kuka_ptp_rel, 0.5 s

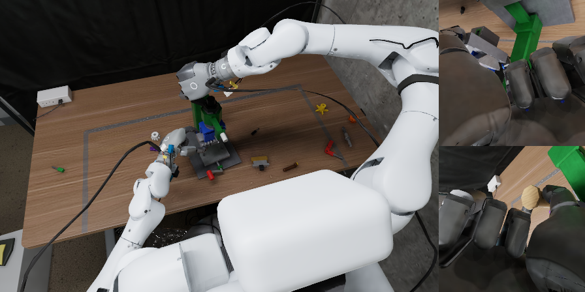R joints 57 -50 -97 -120 -51 34 16, 528 34 381, 82 -3 -57, -4 -100 0, 16, tips -59 -151 230, -57 -177 231, -30 -144 134, -9 -147 131, 10 -154 122. L joints 67 41 19 -133 26 23 -16, 470 39 154, 10 -65 -76, 98 18 -3, 56, tips -67 136 225, -68 208 227, -30 153 127, -9 155 124, 10 161 115. Camera -82 119 993, 52 -14 -84, -27 -96 0

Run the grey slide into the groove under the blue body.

R: GRIP(4.9)
L: PTP_REL {A1 -1.64, A2 -1.23, A3 2.40, A4 0.11, A5 1.56, A6 1.58, A7 -0.23}
L: GRIP(13.0)
